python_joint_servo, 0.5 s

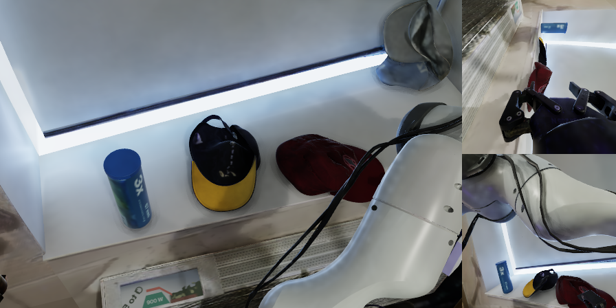R joints -42 54 -29 -106 76 66 -77, 376 -305 75, 62 78 -11, 5 9 99, 86. Camera -148 188 970, 63 -13 -77, -20 -98 1
arm.servo_j([-0.740, 0.944, -0.512, -1.851, 1.323, 1.160, -1.337])
arm.gripper.move(0.086)

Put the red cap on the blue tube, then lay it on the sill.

arm.servo_j([-0.800, 1.025, -0.478, -1.799, 1.369, 1.123, -1.327])
